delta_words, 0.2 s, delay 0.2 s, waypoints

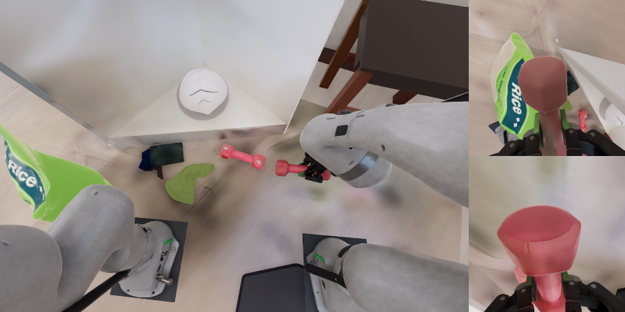R 224 658 206, -27 96 -1, -15 -5 -99, 34. L -675 286 261, 17 98 6, 34 -11 93, 27. Camera 824, -3 93 37, 100 3 0

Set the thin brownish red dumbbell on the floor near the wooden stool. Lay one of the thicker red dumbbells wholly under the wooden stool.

R right 46 up 4 away 25 tipaway 1 cw 13 tipright 3 close 34 L right 59 up 10 near 10 tipaway 2 ccw 1 tipleft 1 close 27
